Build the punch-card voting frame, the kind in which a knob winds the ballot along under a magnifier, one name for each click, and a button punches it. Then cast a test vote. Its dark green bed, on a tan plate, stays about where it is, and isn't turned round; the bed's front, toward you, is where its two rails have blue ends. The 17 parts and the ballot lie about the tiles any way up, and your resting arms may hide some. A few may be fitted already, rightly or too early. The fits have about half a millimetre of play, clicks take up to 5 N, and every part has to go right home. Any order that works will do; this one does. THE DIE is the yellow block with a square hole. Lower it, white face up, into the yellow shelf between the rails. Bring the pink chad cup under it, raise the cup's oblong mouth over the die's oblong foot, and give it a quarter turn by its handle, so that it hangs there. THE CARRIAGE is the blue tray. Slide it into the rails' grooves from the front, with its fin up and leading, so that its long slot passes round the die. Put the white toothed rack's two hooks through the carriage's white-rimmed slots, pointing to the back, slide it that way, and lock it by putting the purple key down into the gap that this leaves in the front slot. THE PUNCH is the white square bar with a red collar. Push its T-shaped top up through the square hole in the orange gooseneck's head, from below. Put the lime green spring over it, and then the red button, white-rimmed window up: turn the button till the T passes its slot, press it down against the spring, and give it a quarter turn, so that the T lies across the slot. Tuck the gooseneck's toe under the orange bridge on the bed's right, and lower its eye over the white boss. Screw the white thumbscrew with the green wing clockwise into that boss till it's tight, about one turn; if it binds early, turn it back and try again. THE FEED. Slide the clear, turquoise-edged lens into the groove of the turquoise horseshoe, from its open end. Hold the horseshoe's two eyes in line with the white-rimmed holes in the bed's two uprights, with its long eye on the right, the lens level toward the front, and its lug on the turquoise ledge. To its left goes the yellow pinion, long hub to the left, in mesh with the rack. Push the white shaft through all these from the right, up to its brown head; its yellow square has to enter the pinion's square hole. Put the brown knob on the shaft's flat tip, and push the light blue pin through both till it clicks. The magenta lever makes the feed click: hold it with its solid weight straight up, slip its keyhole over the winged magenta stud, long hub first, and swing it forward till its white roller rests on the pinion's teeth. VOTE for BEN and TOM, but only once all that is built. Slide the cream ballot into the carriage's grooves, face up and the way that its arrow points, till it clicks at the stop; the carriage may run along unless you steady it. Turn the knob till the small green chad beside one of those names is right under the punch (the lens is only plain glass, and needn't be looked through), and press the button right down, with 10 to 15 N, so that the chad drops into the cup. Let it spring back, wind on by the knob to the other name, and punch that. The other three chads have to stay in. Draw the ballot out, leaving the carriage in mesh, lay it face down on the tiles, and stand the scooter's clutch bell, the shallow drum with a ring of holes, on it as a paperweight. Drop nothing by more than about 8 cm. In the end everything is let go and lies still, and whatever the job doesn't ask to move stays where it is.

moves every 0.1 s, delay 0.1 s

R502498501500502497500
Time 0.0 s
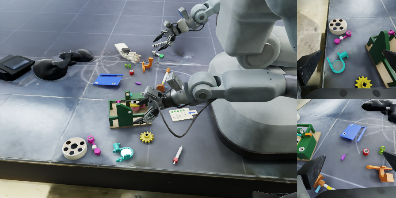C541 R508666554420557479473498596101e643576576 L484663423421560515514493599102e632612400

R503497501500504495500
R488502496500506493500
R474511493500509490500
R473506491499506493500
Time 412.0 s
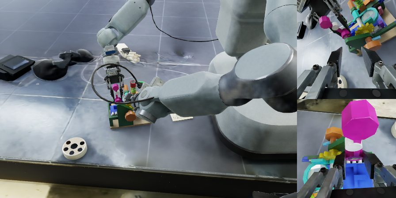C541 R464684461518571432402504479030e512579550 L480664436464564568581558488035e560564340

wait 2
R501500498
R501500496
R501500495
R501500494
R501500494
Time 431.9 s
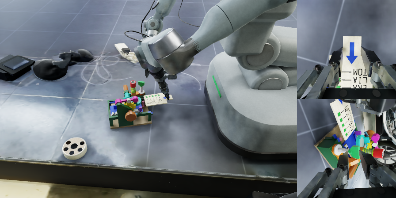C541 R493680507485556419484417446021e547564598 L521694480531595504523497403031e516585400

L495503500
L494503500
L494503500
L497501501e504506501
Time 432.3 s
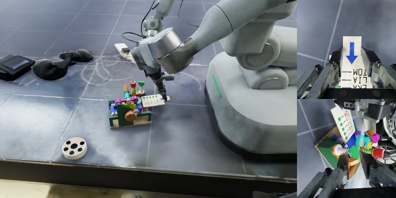C541 R493680507485556419484417446021e547564598 L519695479531595504523497403031e516585400

Le504506500
L503500500
L501501498
hold
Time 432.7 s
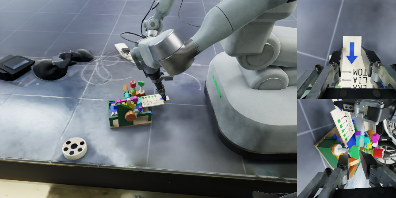C541 R493680507485556419484417446021e547564598 L519695480531595505523497403031e517586400

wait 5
L499501500
L498502500
L497503500499501500490
L498503500
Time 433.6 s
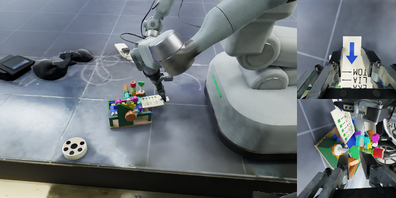C541 R493680507485556419484417446021e547564598 L518696479531595504523497403031e517586401

L498503500
L498504498
L498504499
L499504500
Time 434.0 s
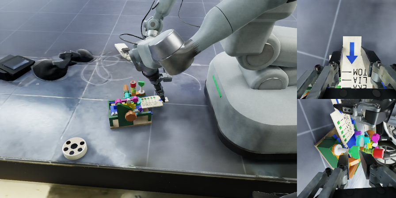C541 R493680507485556419484417446021e547564598 L517697479531595504523496403031e517587402

L497503500
L496502500
L495502499500500501490
L493501499
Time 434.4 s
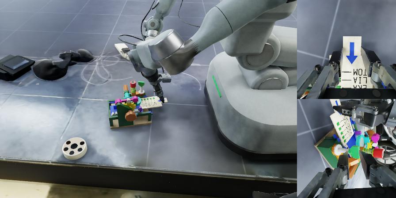C541 R493680507485556419484417446021e547564598 L516698479531595504522496403031e517587402

L493501499
L493501499499500501490
L496501500
Le503503499
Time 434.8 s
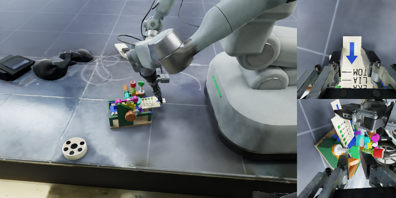C541 R493680507485556419484417446021e547564598 L514698478530595503522496403031e517587403

Le503504498
hold
hold
hold
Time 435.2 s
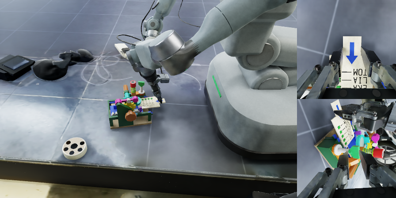C541 R493680507485556419484417446021e547564598 L514698478530595503522496403031e517587403

L495500499
L491500498
L487501498500500501490
L485501497
L487500498
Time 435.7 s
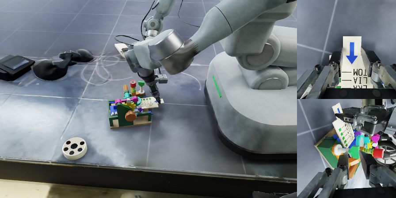C541 R493680507485556419484417446021e547564598 L511698478530595503521496402031e517587403

L489500499
L490500499500499502490
L490500499
L490500498
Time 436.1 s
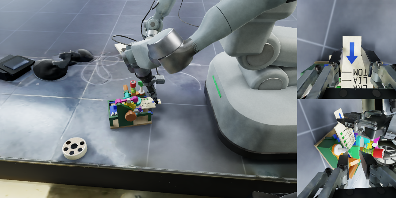C541 R493680507485556419484417446021e547564598 L508699477529596503522496403031e516587404

L490500498
L493500499
L495500499
L497500499
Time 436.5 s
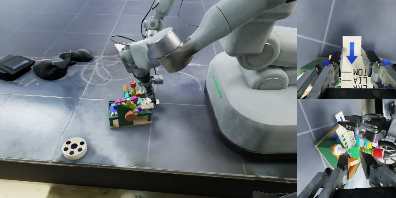C541 R493680507485556419484417446021e547564598 L506699477529596503522497403031e516586404

L497500499
L497500499
L497500499
L497500499
L498500499
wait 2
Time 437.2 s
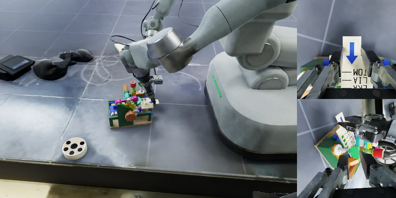C541 R493680507485556419484417446021e547564598 L505699477528596503522497403031e516586404

hold
hold
hold
L500500500499500500514
L500500500499500500507
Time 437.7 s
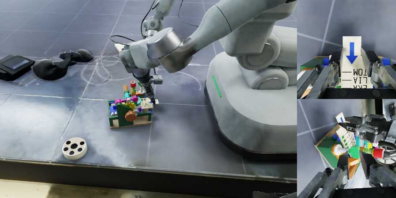C541 R493680507485556419484417446021e547564598 L505698476528596502523496403035e516586404

L501500500500501500505
L504500503
L504500503
L503500502
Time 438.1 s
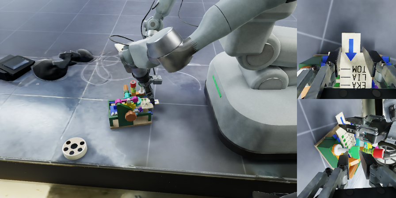C541 R493680507485556419484417446021e547564598 L504698476528596502522496403038e516586403

L508501503499501507500
L513503503498501514500
L520502505498502516500
L520502505498502516500
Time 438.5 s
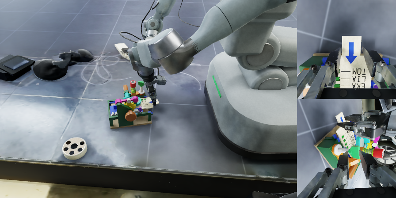C541 R493680507485556419484417446021e547564598 L507700477510599499524496403038e517587402

L520501505498503516500
L520502504498503516500e510513501
L515501503499502508472e508512500
L512501503500501500472
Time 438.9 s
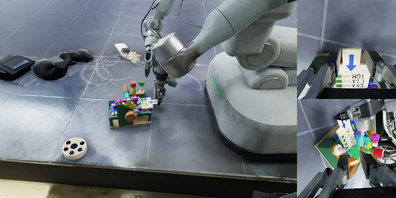C541 R493680507485556419484417446021e547564598 L515701478490599496521498402022e519589401

L498499500500500501482
L498499500
hold
hold
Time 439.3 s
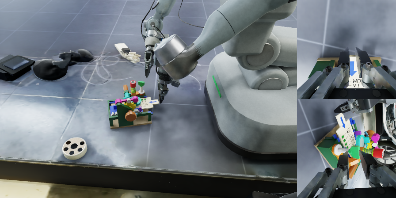C541 R493680507485556419484417446021e547564598 L514701478489599496521498402011e520590401

hold
L496500499
L494500499
L493500499
L493500499
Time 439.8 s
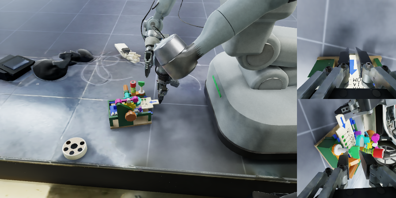C541 R493680507485556419484417446021e547564598 L513701478489599496521498402011e519590401

L491500499
L489500498
L487500497e503503497
L488500498e503504497
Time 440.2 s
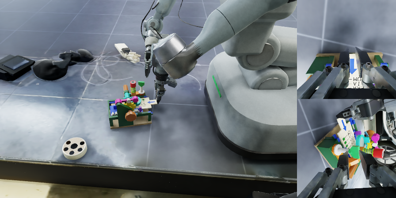C541 R493680507485556419484417446021e547564598 L509700478489599496520498402011e519589400

L490501498
L490500498
L489500498
L488500498
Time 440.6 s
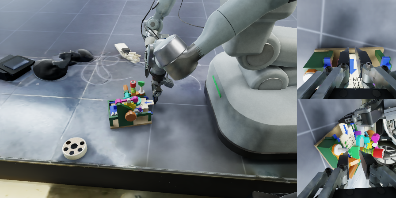C541 R493680507485556419484417446021e547564598 L505701477489599496521498402011e519590400

L488500498
L488500498
L488500498
L488500498e503503499
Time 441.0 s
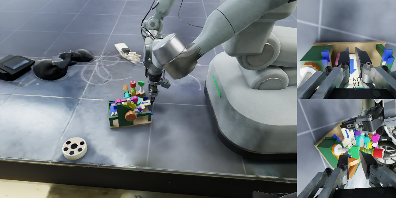C541 R493680507485556419484417446021e547564598 L501701476489599496521498402011e519589400

L490500499e503504499
L494500498
L494500498
L494500498
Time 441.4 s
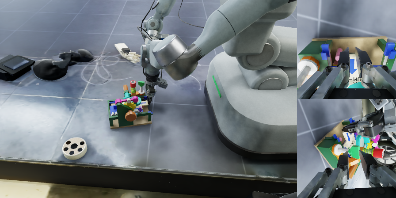C541 R493680507485556419484417446021e547564598 L499701475489599496521498402011e519590400

L493500499
L493500499
L492500499
L490499499
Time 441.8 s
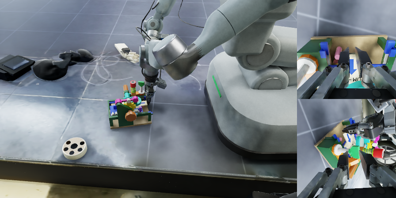C541 R493680507485556419484417446021e547564598 L498701475490599496520498402011e519590400

L495499499
L499499500e505506499
L501499500e505506498
L504500501
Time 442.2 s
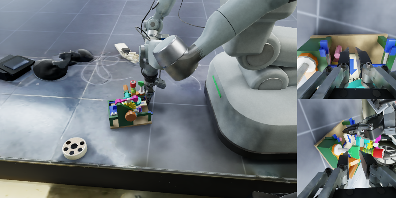C541 R493680507485556419484417446021e547564598 L498701475489599496521498402011e520590399

L507500502
L508500502
L505500501
L503500500
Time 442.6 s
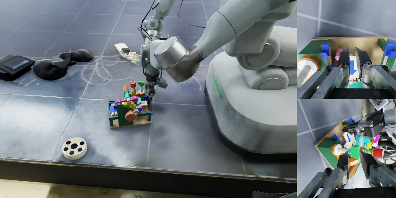C541 R493680507485556419484417446021e547564598 L499700476489599496521498402011e521591399

L502501499
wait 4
R500493500502499500500 L502495499502498500500
R499486499505498500500 L504490499505497501500
R496478494510495501500 L504488499510494503500
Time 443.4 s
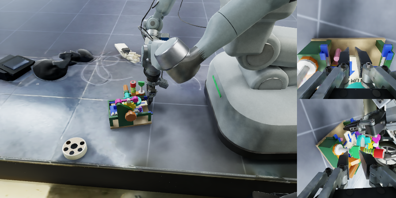C541 R492679508486560421484420442021e547561599 L500699474488599498524501403011e523591394

R495474489514493501500 L504488498514491504500
R491471482515492501500 L505489492515490504500
R490473479515492501500 L503488490515491505500
R488474475515492502500 L502489487515491504506
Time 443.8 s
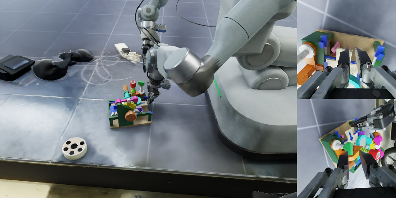C541 R488669503494579439492439421021e542554598 L501695470479596519537526411012e532590376

R487476474516491502500 L501489485515490504506
R486478473516491501500e459485477 L499490480515490504513
R485479474516492501500e455483471 L500491479515491504510
R485485478517492502500 L497492475514490504515
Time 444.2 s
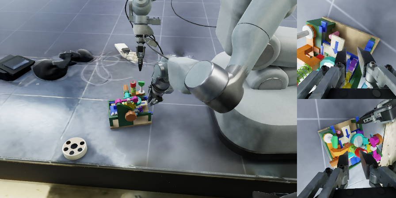C541 R483661493498592460503461408021e527549588 L501693461468588535547547425026e546587360

R486489478516492501500 L497492475514490504510
R487495481516492501500 L495493473514490505515
R485499485517492502500 L495494473514490504510
R489508489517493501500 L495495472514490504515
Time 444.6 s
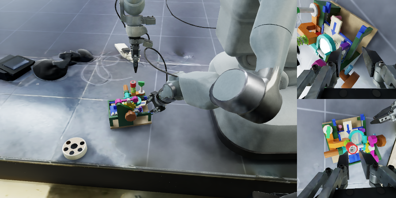C541 R479659485500598481513481403021e513546573 L500690453458578547552563442041e558583350

R490515492517493501500 L492496471514489505510e531494485
R494521497513496501500e479502460 L492499472514489504515e527498490
R497522499507498500500e488504473 L491500474513490504511
R498514504504499500500 L489500476513490504507
